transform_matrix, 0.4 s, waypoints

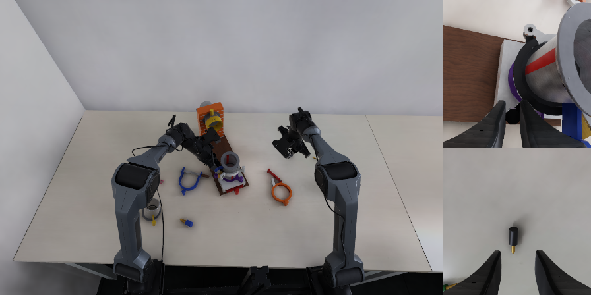R 476 -232 65, 12 -10 -99, 80 59 4, 29. L 390 79 95, 3 -53 -85, -86 -44 24, 12. Camera -117 41 929, 57 2 -82, 3 -100 0
right matrix: -0.583 0.803 0.124 0.476 0.798 0.594 -0.097 -0.232 -0.152 0.042 -0.988 0.065; gripper: 0.029
left matrix: 0.505 -0.863 0.028 0.390 -0.727 -0.442 -0.525 0.079 0.466 0.245 -0.850 0.095; gripper: 0.012

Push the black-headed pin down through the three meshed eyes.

right matrix: -0.575 0.815 0.074 0.476 0.807 0.579 -0.114 -0.238 -0.136 -0.006 -0.991 0.016; gripper: 0.030
left matrix: 0.504 -0.863 0.028 0.390 -0.727 -0.442 -0.525 0.079 0.466 0.244 -0.851 0.095; gripper: 0.000
